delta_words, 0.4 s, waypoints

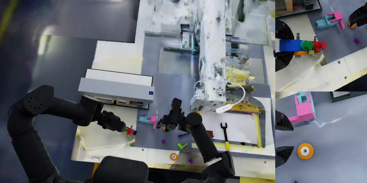R 166 1375 309, -16 99 -1, 94 15 -32, 34. L -103 1274 306, 32 95 5, -42 19 -89, 26. Camera 1441, 1 93 37, 100 -1 0

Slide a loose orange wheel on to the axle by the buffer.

R right 34 down 16 away 14 tipaway 1 ccw 13 tipright 9 close 1 L right 0 tipaway 0 close 26
